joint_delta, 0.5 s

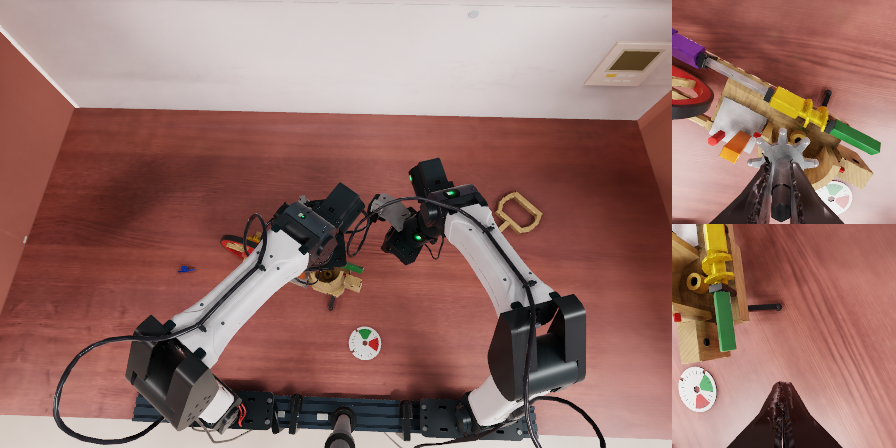R joints 16 104 80 -59 -26 -40, 325 -75 131, -3 45 -89, 84 -47 -26, 0. L joints -36 97 83 -69 -7 -43, 287 65 168, 18 2 -98, 13 -99 1, 9. Camera 47 17 934, 38 2 -93, 4 -100 -1

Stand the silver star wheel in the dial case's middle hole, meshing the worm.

L469476433568501443491
